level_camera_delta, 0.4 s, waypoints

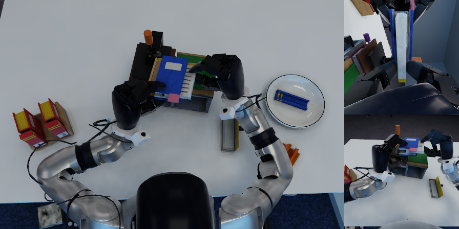R 49 597 338, -95 13 30, -8 -98 15, 11, tips -12 76 127, -12 95 125, -49 43 59. L -23 594 285, 85 -1 53, -10 -98 15, 31, tips 8 62 127, 9 102 134, 46 40 57. Camera 849, 0 93 36, 100 0 0

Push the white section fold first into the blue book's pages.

R499499499500500500515t500496501i499502501 L500500500500500500469t500500500i500500500
